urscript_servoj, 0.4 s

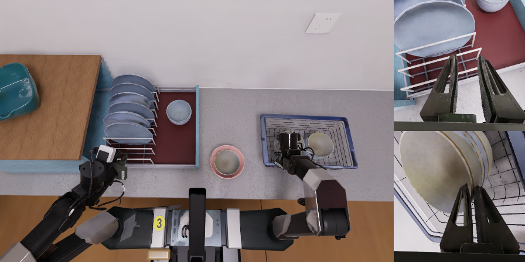R joints 2 88 -41 12 -19 125, 288 -370 119, 41 -31 -86, -69 51 -52, 4. L joints -31 53 -44 20 15 -6, 222 253 271, 80 -24 -55, -29 -96 0, 19. Camera 5 -1 1025, 38 0 -92, 1 -100 1
servoj([0.0280, 1.5365, -0.7133, 0.2042, -0.3299, 2.1774]) # right
rq_move(243) # right
servoj([-0.5391, 0.9267, -0.7669, 0.3411, 0.2581, -0.1059]) # left
rq_move(199) # left

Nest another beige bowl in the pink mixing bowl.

servoj([0.0300, 1.4581, -0.9596, 0.5134, -0.3321, 2.1790]) # right
rq_move(255) # right
rq_move(197) # left
